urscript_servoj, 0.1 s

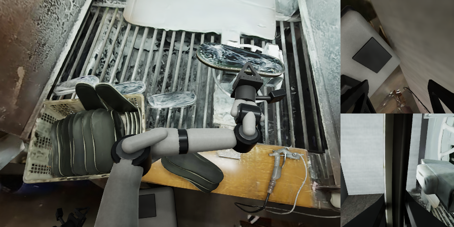R joints -67 -16 112 -95 11 73 -10, 551 -525 424, 94 -33 -8, -7 2 -100, 18. L joints 9 60 -66 -76 119 -6 -23, 146 233 -183, 42 -41 -81, 66 -47 58, 74. Torso joints 685. Base. Camera 220 -254 939, 37 -2 -93, -11 -99 -2
servoj([-1.1706, -0.2761, 1.9583, -1.6665, 0.1908, 1.2662, -0.1763]) # right
rq_move(205) # right
servoj([0.1556, 1.0398, -1.1453, -1.3317, 2.0771, -0.0973, -0.3973]) # left
rq_move(44) # left
set_torso([0.685])
set_base([0.000, 0.000, 0.0000])

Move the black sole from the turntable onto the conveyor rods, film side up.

servoj([-1.1744, -0.4072, 1.9652, -1.8939, 0.1561, 1.4263, -0.1707]) # right
rq_move(255) # right
rq_move(46) # left
set_base([0.000, 0.000, -0.0002])
